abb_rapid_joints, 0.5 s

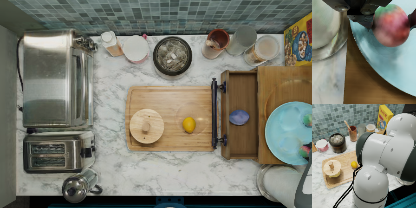R joints -31 23 -28 -106 13 126 23, 351 -529 148, 1 0 -100, 100 4 1, 45. Camera 507 22 1051, 4 4 -100, -1 -100 -4
MoveAbsJ [-31.4,22.5,-27.8,-106.1,13.3,126.0,22.6], vmax, fine, tool0;
g_MoveTo 45.2;

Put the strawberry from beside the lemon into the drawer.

MoveAbsJ [-29.6,19.6,-28.1,-104.7,10.7,122.0,25.9], vmax, fine, tool0;
g_MoveTo 5.7;
